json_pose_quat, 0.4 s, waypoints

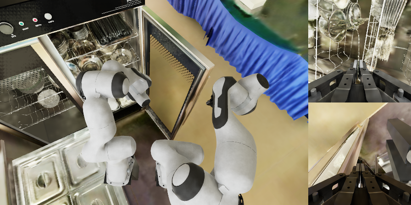R 289 -359 454, 19 32 -93, -98 13 -16, 1. L 594 188 223, 79 54 -30, 17 29 94, 3. Camera -172 -40 1259, 48 0 -88, 4 -100 2
{"right": {"position": [0.289, -0.359, 0.454], "rotation": [0.180, -0.658, 0.729, 0.054], "gripper": 0.001}, "left": {"position": [0.594, 0.188, 0.223], "rotation": [0.313, 0.324, 0.739, 0.501], "gripper": 0.003}}

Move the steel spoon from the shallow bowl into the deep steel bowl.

{"right": {"position": [0.387, -0.399, 0.446], "rotation": [0.260, -0.632, 0.721, 0.111], "gripper": 0.000}, "left": {"position": [0.580, 0.286, 0.180], "rotation": [0.316, 0.318, 0.748, 0.490], "gripper": 0.000}}
